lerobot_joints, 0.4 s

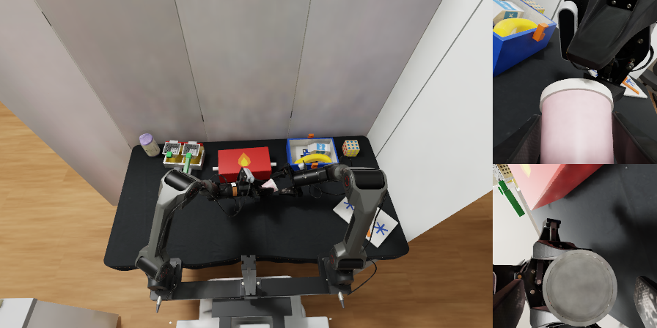R joints -2 111 -49 77 64 -35, 314 -119 116, 8 89 -46, -37 -40 -84, 80. L joints -33 130 -56 53 -65 -47, 306 -85 106, 15 -97 -20, -83 -24 50, 49. Camera -199 -4 1042, 55 1 -83, -3 -100 -3
{"right_j1.pos": -1.6, "right_j2.pos": 111.1, "right_j3.pos": -49.5, "right_j4.pos": 77.3, "right_j5.pos": 63.8, "right_j6.pos": -35.0, "right_grip.pos": 80, "left_j1.pos": -33.4, "left_j2.pos": 129.7, "left_j3.pos": -56.5, "left_j4.pos": 53.3, "left_j5.pos": -65.0, "left_j6.pos": -47.3, "left_grip.pos": 50}

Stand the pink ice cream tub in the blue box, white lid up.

{"right_j1.pos": 0.5, "right_j2.pos": 112.2, "right_j3.pos": -49.7, "right_j4.pos": 78.9, "right_j5.pos": 62.4, "right_j6.pos": -36.0, "right_grip.pos": 80, "left_j1.pos": -33.4, "left_j2.pos": 129.7, "left_j3.pos": -56.5, "left_j4.pos": 53.3, "left_j5.pos": -65.0, "left_j6.pos": -47.3, "left_grip.pos": 8}
